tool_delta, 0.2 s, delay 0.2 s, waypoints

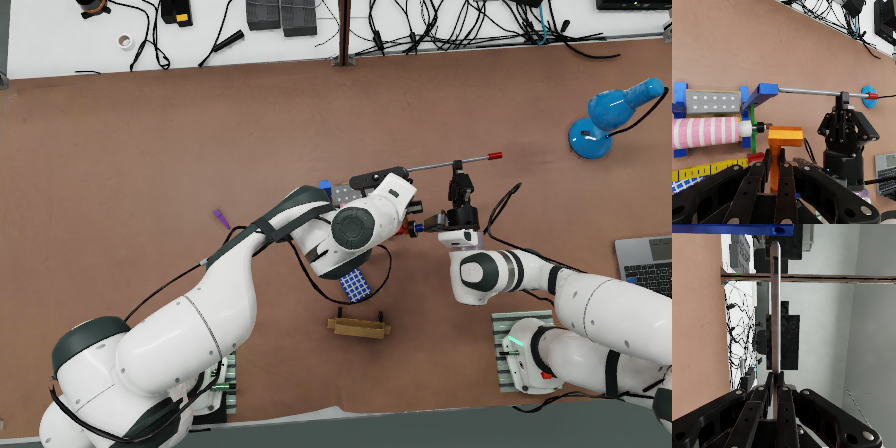R 317 922 285, -6 -2 100, 0 -100 -3, 10. L 160 881 166, 38 88 28, 90 -42 8, 14. Camera 1203, 0 99 14, 100 0 0

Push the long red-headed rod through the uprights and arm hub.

R500504499498502500490 L500500500500501501486
